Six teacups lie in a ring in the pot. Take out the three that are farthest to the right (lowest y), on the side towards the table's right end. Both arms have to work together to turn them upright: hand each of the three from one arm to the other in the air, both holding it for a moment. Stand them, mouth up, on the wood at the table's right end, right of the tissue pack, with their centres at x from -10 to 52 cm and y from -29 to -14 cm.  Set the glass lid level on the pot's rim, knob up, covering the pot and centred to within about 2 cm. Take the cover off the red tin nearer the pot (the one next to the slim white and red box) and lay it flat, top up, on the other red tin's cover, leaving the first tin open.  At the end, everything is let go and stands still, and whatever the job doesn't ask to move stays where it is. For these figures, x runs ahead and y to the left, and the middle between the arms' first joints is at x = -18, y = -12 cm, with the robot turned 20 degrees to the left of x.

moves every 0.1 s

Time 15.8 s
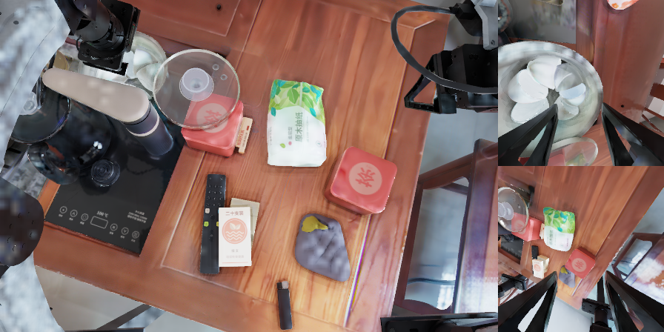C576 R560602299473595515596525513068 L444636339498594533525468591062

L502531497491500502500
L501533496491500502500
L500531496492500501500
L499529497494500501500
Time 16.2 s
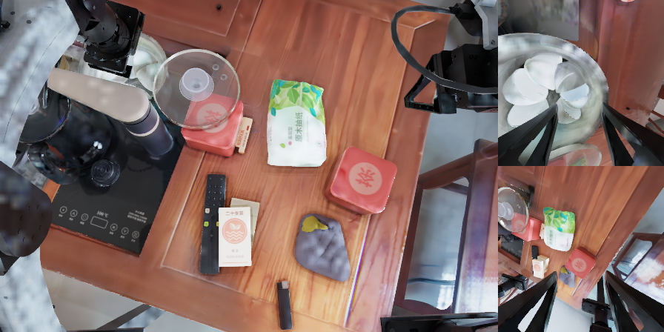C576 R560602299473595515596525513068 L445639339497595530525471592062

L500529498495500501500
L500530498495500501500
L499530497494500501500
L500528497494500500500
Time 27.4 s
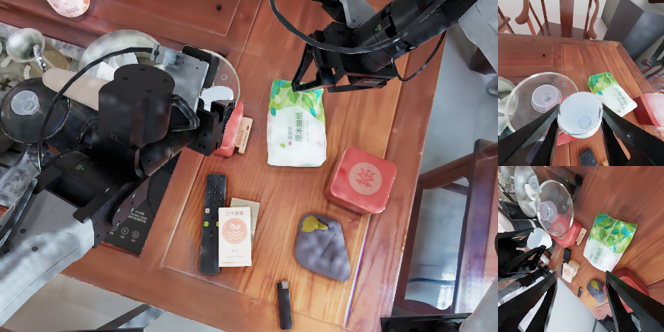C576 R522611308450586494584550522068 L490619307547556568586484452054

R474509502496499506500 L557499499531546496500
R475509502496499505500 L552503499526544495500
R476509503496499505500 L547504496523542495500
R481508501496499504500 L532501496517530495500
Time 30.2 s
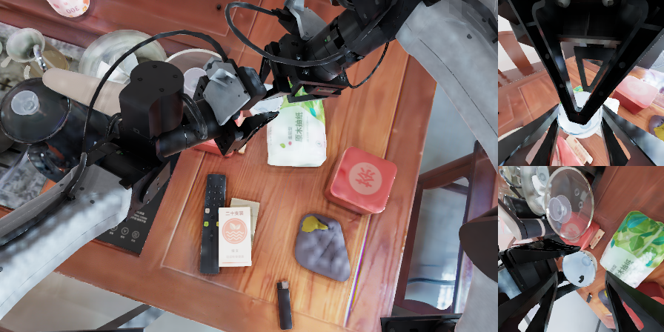C576 R508617305445583487580556521068 L507620306581535547550502413054

R485512500503500498500
R488509504504501499500
R491512505504501499500
R495510505503502498500
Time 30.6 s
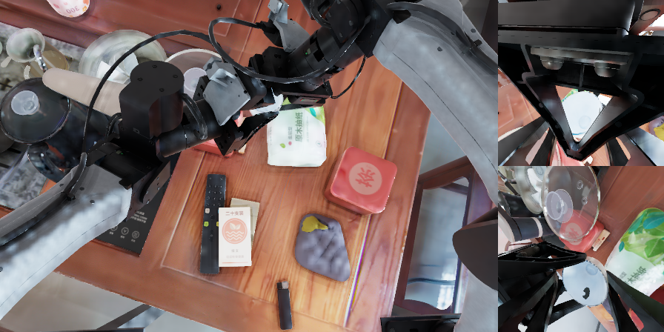C576 R504621304446583487580556522068 L507620306581535547550502413054

R497504505503501499500
R499499506504501499495
R500499505503501499495
R500500504503501499491
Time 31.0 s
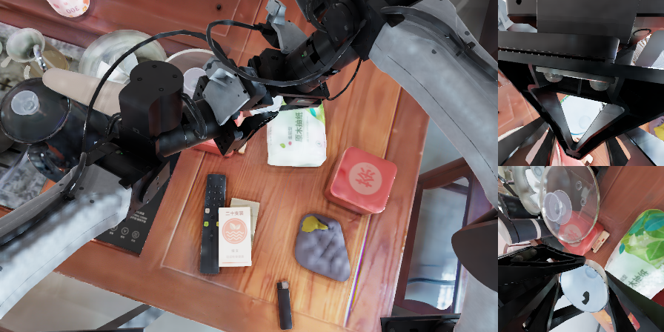C576 R503622305446584489581555522062 L507620307581535547550502413054

R500499504503500499491
R499498503503500500491
R499497502502500501491 L501500499
R498497501502500501491 L501501498
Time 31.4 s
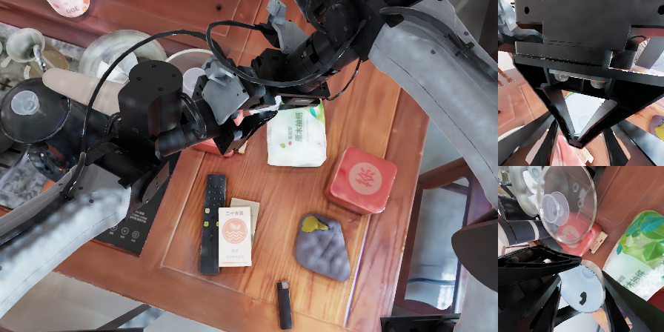C576 R504623305447584489582554522055 L507620307581535548550502414054

R498497501502500501495 L502501498
R499497501502500501495 L502500499
R499496501502500501495 L502499499
R499495501501500501506
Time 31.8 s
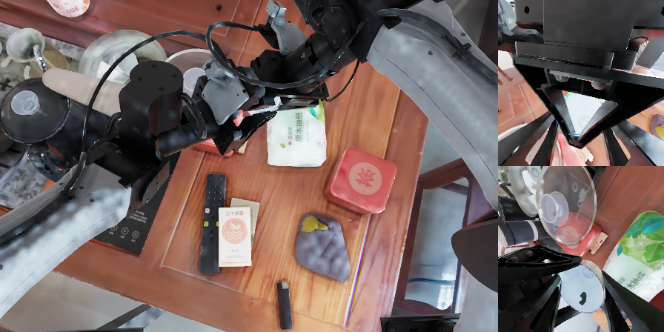C576 R503624305447584490581554522055 L506621307580536548551502414054

R499494501 L501498499
R499494501 L501498499
R499494501 L501498499
R500494501 L501498500
R499494501 L501498499
R499495501 L501498499
R500495500
R499496500
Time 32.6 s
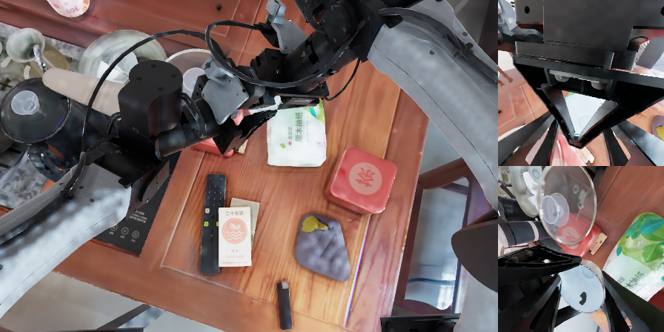C576 R503623305447584490582553522055 L506620307580535548551502414054

R499497500
R499497500
R499498499
R499498499
R499498499
R499498499
R499498499
R499498499
R499498499
R499498499
R499498499
R499498499
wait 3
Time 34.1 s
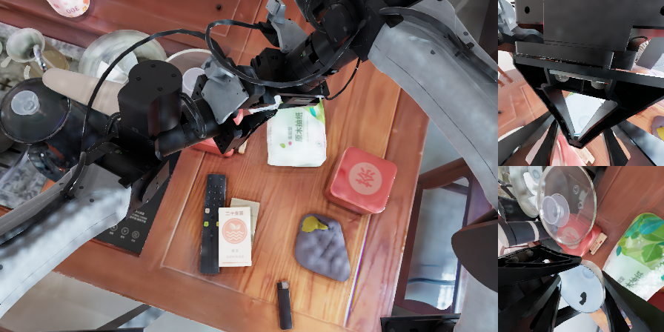C576 R503623306447585490582553522055 L507620307580535548551503414054

L500501499499500500522
L500501499499500500522
L499501500499500500514
R505507501500500496500 L497498503
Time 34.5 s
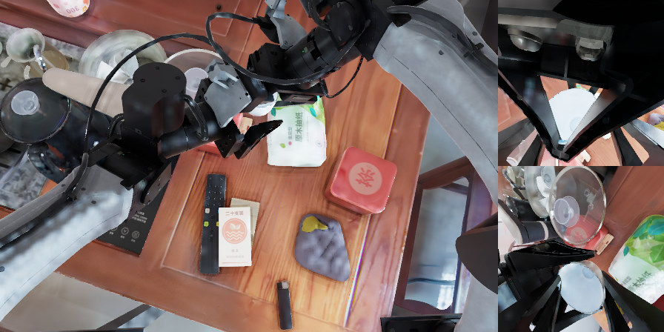C576 R502619305443581491578558523055 L507621306581536546549501413074

R506511501500500495500 L497496505
R506512501500500495500 L498496504
R518512506500500495500 L489493498
R529513511500500495500 L479489493
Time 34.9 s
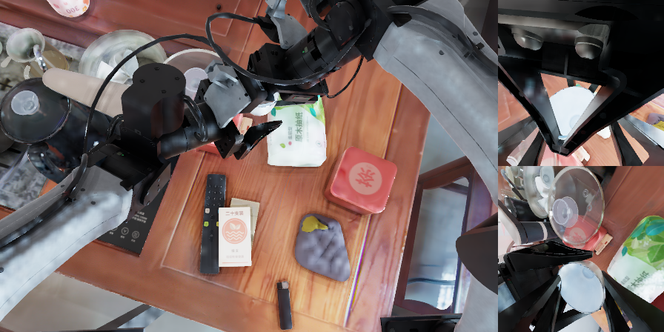C576 R502620305444582491579557523055 L507621305581536546549500413074

R541513515501500495500 L472484500497492502500
R552513520503501495500 L470480510493486505500
R559515521505501494500 L469483527485479508500
R561513520507500494500 L464487540478473510500
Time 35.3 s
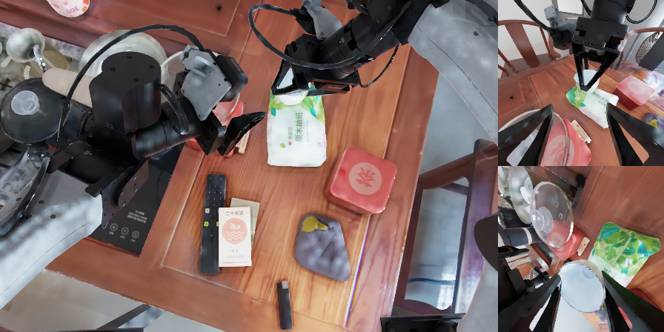C576 R518624313447584494582553521055 L499614308574542552559496420074

R564511523509499495500 L453494548471470510500
R567511527511499495500 L444508547465469510500
R569517529511498495500 L437529542459471509494
R570522529510498495500 L434540534457473508494
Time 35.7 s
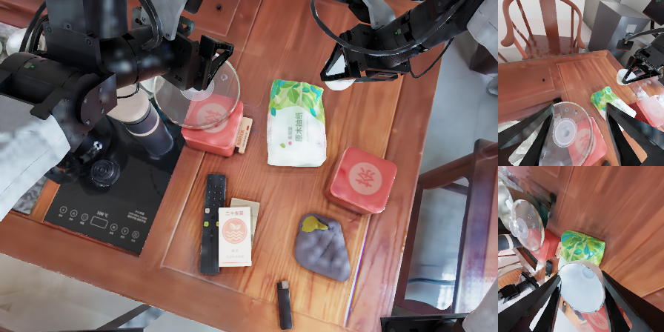C576 R536626320449586502584549522055 L486606324558556559578484439072

R568527529509497495500 L434544526456475505489
R566533528508496495500 L435542520457476503489
R563546527505495495500 L438546513457475502491
R560555527504494496500 L441550506457473501500
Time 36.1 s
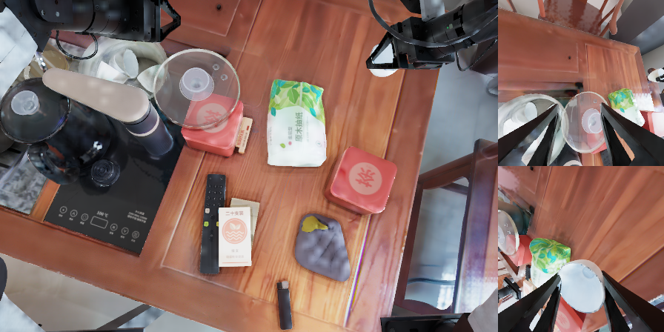C576 R560633331452587511586544526055 L464615338542578546591467474058

R546556522503492498500 L450557495457472502500
R533551516503491500500 L457560488458470503500
R516534509503492500500 L469558480462472505500
R505520505502493501500 L476553477466473507500
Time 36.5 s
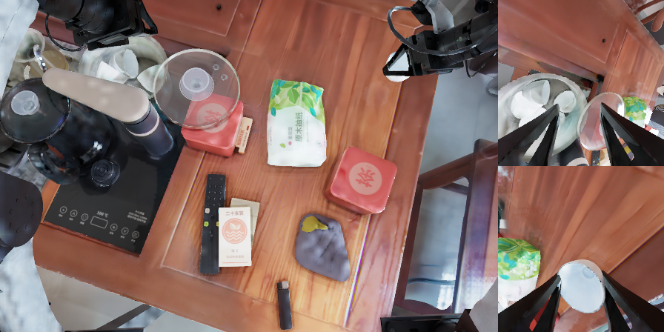C576 R571645335453588511586542530055 L453629339532591527593464512057

R499511502501495501500 L484537479476481506500
R499510501500497501500 L488523485485488505500
R499512499499498502500 L492513490491494504500
R498512498498498502500 L494510493494497503500
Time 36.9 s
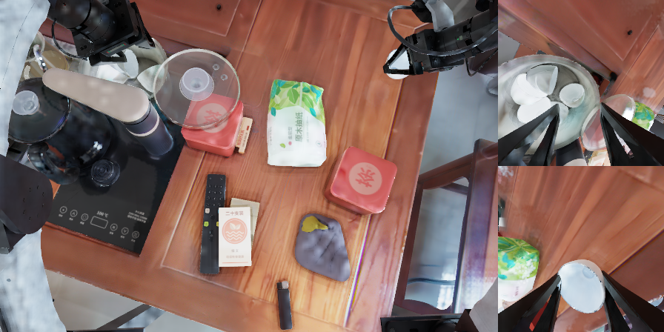C576 R571645337453587512585541534055 L450634336527594519591469527057

R498512498498498502500 L495510495495498503500
R499510497497499501500 L495510496495499503500
R500505498 L496510497496499502500
L497509497497500502500
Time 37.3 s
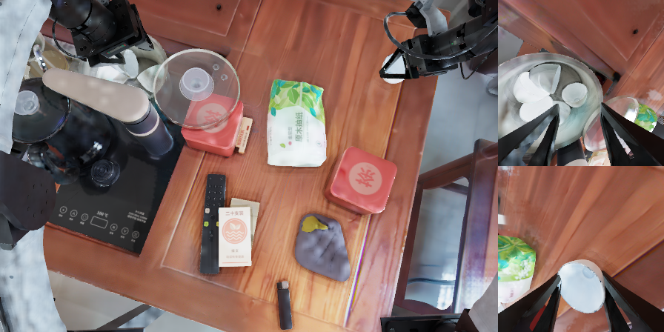C576 R571649336452587510584543534055 L449635336525595517591471529057

R500497499 L498506497
R500497499 L499504498
R500498499 L499503498
R500498500 L500503499
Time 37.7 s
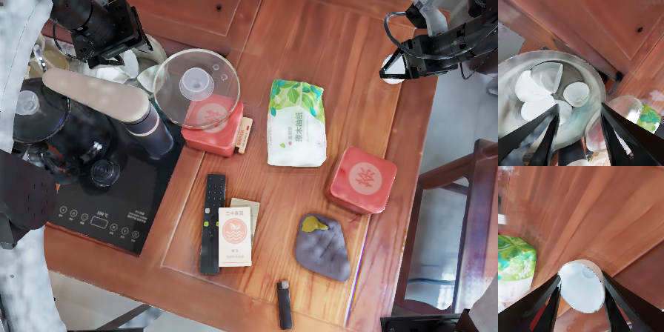C576 R570649336452587509584543534055 L449636335524596516591472530057

R500498500 L500502499
L500502499
hold
hold
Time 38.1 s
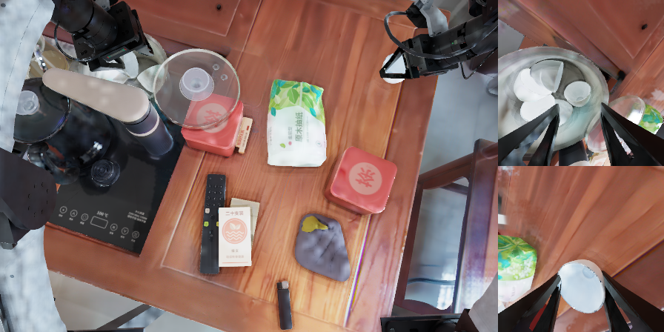C576 R570648336452587510584543534055 L449637334524596514591473530057

L501498502
L500498502
L500498502
L500498502
L500498501
L500498501
L500498501
L500498501
L500498501
L501501501499497500500
R500501500 L501504501498494501500
L501506502497492502500
R500502499 L501509502496490502500
